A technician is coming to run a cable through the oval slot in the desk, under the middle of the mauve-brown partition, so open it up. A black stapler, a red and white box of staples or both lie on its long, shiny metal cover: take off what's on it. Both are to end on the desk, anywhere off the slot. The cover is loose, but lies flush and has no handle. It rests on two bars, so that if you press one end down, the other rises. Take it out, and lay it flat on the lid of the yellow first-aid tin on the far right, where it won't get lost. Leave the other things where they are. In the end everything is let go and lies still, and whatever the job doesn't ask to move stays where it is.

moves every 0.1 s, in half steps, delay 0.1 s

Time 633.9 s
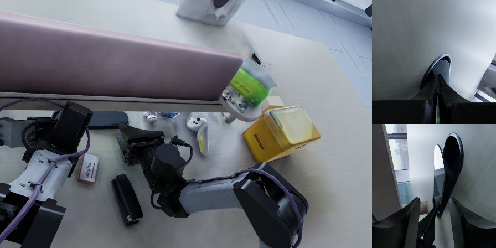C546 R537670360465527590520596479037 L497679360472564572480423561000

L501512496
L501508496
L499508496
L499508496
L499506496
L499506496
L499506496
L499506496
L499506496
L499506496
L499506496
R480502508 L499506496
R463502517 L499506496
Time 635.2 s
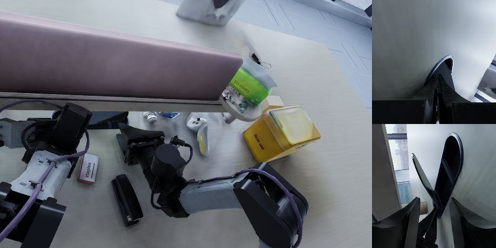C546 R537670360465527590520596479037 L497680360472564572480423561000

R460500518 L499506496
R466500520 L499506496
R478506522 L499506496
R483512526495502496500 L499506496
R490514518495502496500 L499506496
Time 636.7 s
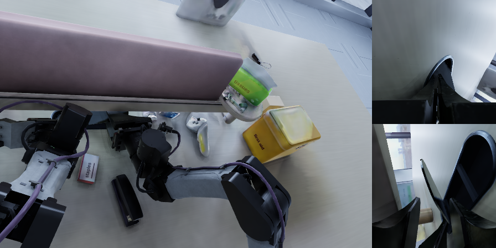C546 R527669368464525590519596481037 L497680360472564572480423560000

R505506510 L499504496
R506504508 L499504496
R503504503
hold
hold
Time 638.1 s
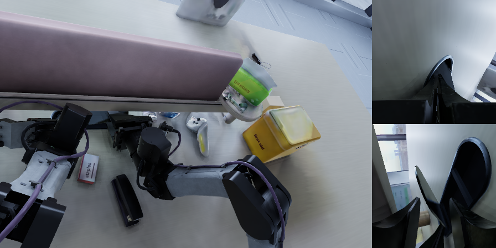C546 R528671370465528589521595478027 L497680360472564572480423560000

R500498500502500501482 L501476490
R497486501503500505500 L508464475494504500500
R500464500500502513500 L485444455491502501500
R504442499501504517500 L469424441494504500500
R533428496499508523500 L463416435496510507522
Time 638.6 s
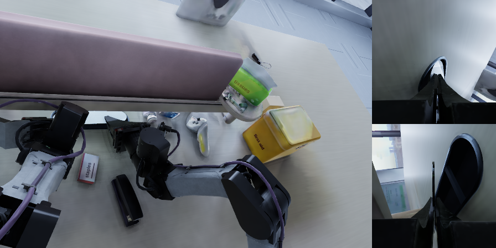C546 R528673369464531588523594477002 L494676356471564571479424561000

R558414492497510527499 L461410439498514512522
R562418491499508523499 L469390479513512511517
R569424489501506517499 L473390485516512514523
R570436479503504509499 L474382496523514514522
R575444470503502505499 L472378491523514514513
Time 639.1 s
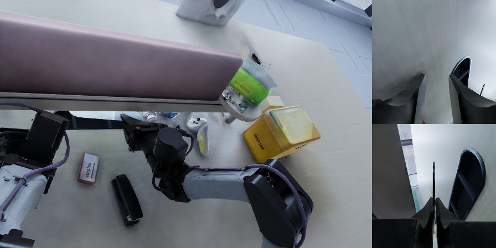C546 R538665368467530589512595472002 L488675339473574562489434574036

R576436473504504506499 L467376491524514516523
R578432473506504506499 L467366498527514515523
R581434472507504504499 L468360500528514516514
R582440470505502504499 L469366498528514516523
R582444468 L467368498528514516522
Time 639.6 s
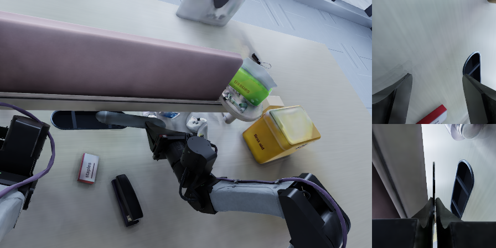C546 R554658363470531590509595470002 L482670328473575560503438578069

R583450466 L467370498528514516514
R558464471 L477378513532510513500
R556472470501496496499 L486388529533506509500
R561478463500494494499 L494400542534502505500
R580480457499494491499 L496404545535500503500
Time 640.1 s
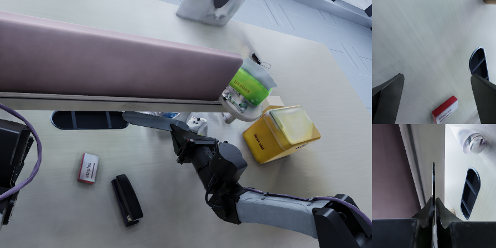C546 R568649360471528592504596472002 L478665320473575561513441579086

R564484465499494491499 L493402546535498501500
R561486463499494491499 L493402546535498501500
R560492459497492491499 L493404546534496501500
R577494452496492488499 L496420545531498502500
R562494459496492488499 L495440540525498500500
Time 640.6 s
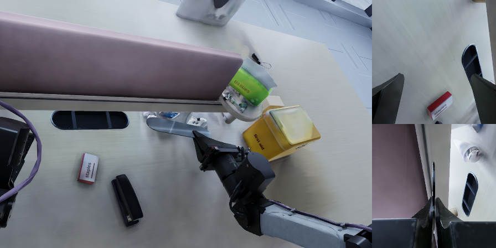C546 R583643356473527592502596473002 L478659321474572565514437576086

R556496459495490490499 L496460532519498500500
R557504456493490489499 L497476522513498500500
R573506452491490489499 L497484514506498500500
R554506459493490489499 L497492508
R548506463492488491499
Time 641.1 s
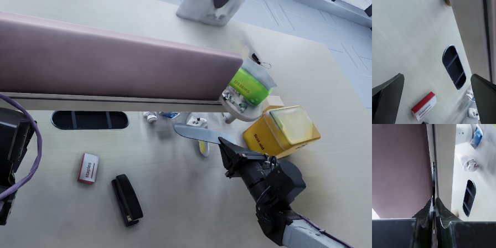C546 R599637353475526593502596473002 L477653326474565571514430570086

R550510464491486491499 L499504497
R566504465492488491499 L499506497
R544500470494488492499 L499506497
R535492478496486492499 L499506497
R540486486496486494499 L499506497
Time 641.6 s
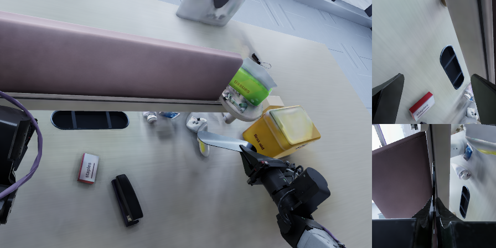C546 R613636350476530592503595470002 L477652327474565571514429569086

R561472495500490494499 L499506497
R568470504498492493499 L499506497
R561478508494490494499 L499506497
R558488511487490496499 L499506497
R556492516484492497499 L499506497
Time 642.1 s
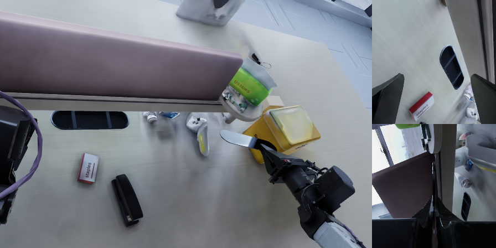C546 R629630353479531593503595469002 L477652327473565571514429569086

R554494520484492497499 L499506497
R555494525484494497499 L499506496
R534502513488492498499 L499506497
R533502515488494498499 L501506496
R537500523488494498499 L501504496
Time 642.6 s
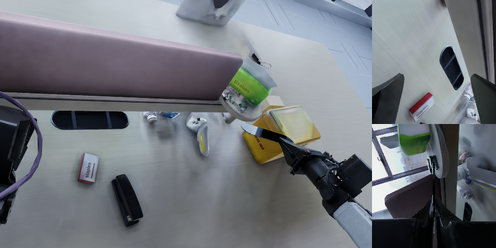C546 R643626360481537591502593463002 L477652327473565571514429569086

R551494536486496497499 L501504498
R542496527488496498499 L501506496
R539498523488496498499 L501504498
R541502524485496499499 L501504498
R554498535485498499499 L501504498
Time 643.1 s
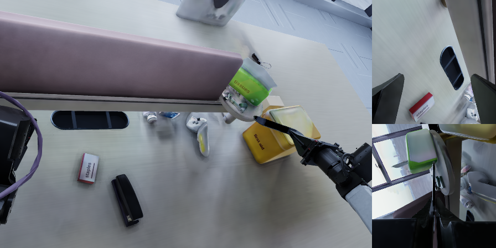C546 R654623369484541590501591459002 L477652326473565571514429570086

R542500525487498500499
R541504522487498502499
R542506525485498501499
R556502535483498501499
R541506522485498499499
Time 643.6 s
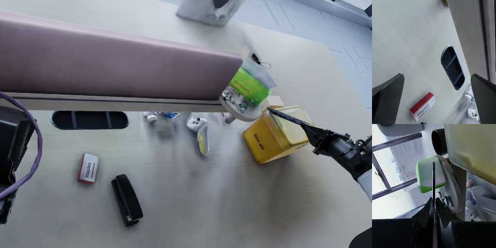C546 R666620378486544589500589455002 L477652326473565571514430570086

R540516520485498501499
R544524521485498501499
R556524533485498501499
R561534533485498501499
R556540527487496502499
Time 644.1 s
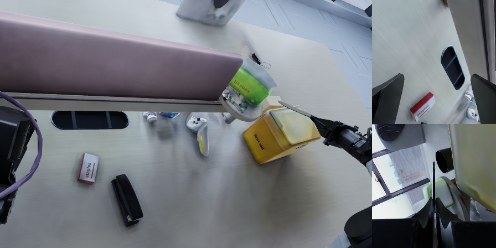C546 R678619388489547587499588452002 L477652326473565571514430570086

R547542522489496503499
R527536509489494503499
R517532506491492501499
R513526504493492502499
R515524507496492501499
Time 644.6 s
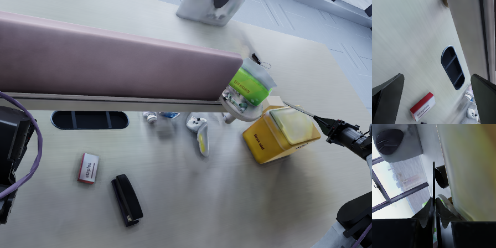C546 R689624394490550586498586450002 L477652326473565571514430570086

R514528503493492502499
R509530499492492504499
R505526497492492504499
R501524496494490504499
R501522498495490503499
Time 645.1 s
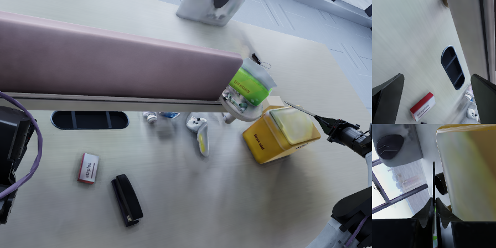C546 R693626397491550586498586449002 L477652326473565571514430570086

R501524498495492503499
R497524495493492502499
R494520492493492502499
R493518489495492503499
R491518489495492503499
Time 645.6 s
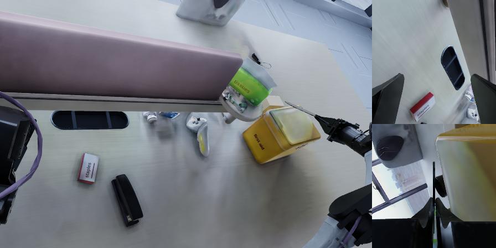C546 R695627399490550586499586449002 L477652326473565571514430570086

R491518489495492503499
R491518489495492503499
R492516491495494503499
R494514494495496503499
R497508497
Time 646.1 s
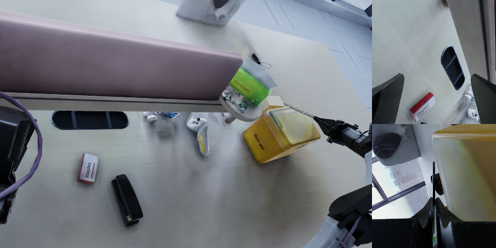C546 R694628398488552585499585448002 L477652326473565571514430570086

hold
R500496500
R500494500
R500496500
R500496500
R500496500
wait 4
R500510500
R500522500
R500534500
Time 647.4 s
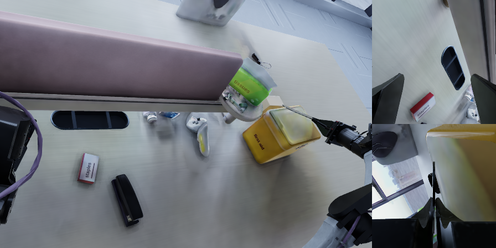C546 R694631397487553584499584446002 L477653326473565571514430570086

R502532501
R503510503508500496499
R503494503508500494499
R503492499499502496514
R501490496492504497510
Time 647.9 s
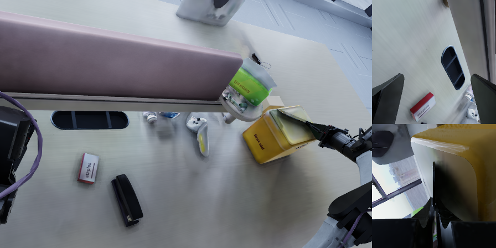C546 R693636398485552584499585447002 L477653326473565571514430570086

R501486496489504496518
R503486499487502496509
R503494480478502497506
R497514457468502500500
R494520435465502505505
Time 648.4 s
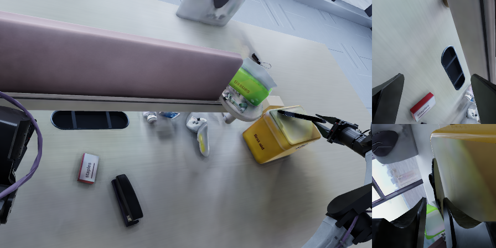C546 R694628397487553584501584446021 L477653326473565571514430570086

R495512425467504504505
R497488419474504502515
R492456415484502499512
R485426413491502495518
R478412413496500494511
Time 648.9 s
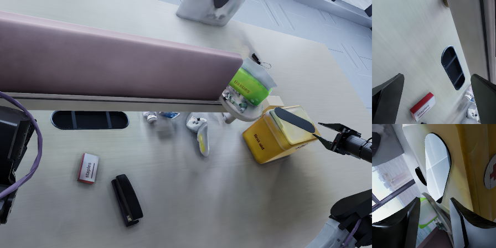C546 R694628386485564575497576435039 L477653326473565571514430570086

R478412415496500494518
R477424417494498498512
R478458438493498502507
R478476459493498502500
R478482478
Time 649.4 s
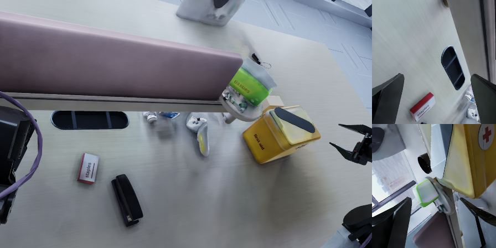C546 R694615373488565575498575434059 L477653326473565571514430570086

R478484482
R480482485
R481482487
R483482488
R488488492
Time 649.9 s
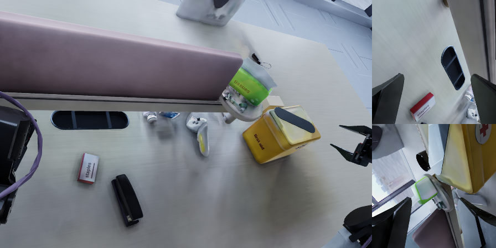C546 R693614372487566574498575434059 L477653326473565571514430570086

R493498496
R498508499
R502512501
R502510501
R503508503
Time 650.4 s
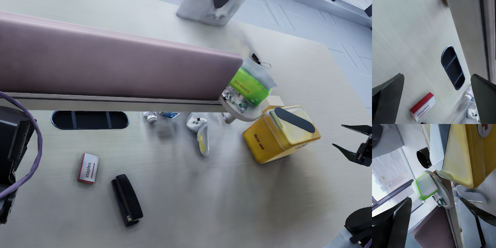C546 R691612370487566574499575434059 L477653326473565571514430570086

R503506503
R503502503
R503502503
R503502503
R503502503
R503502503
R503502503
R503502503
R503502503
R503502503
R503502503
R503502503
R503504503
R502504501
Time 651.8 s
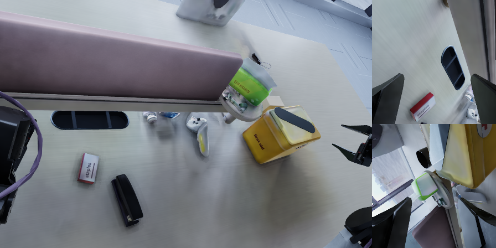C546 R691612370487566574499575434059 L477653326473565571514430570086

R502506501
R502506501
R502506501
R502506501
R501506503
R502506501
R502504501
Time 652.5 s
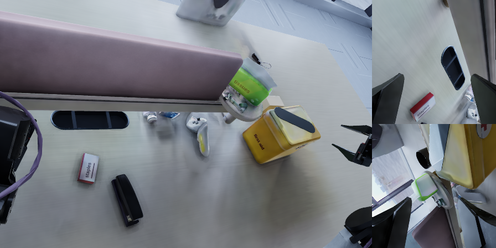C546 R692612370487566574499575433059 L477653326473565571514430570086

done
